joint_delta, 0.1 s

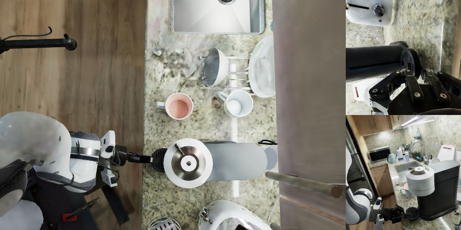R joints 32 39 -14 -141 -124 120 94, 493 -32 29, 72 -55 -41, -33 25 -91, 24. Camera 566 -32 1132, 6 10 -99, 88 -48 1

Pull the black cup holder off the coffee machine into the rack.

R521509520484535450513476
